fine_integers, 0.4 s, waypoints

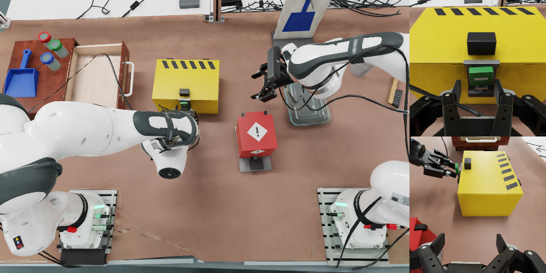R 455 -149 171, 7 70 -71, 99 -10 0, 88. L 400 132 117, 87 -4 -48, -5 -100 -1, 50. Camera -39 5 1038, 32 4 -95, -1 -100 -5
45491,-14892,17098,-18659,-16882,-7684,8840,39961,13162,11715,26890,-816,15857,5016

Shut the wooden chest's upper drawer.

45503,-14898,17089,-18654,-16882,-7687,8790,36207,13394,15022,27258,-765,15345,5027
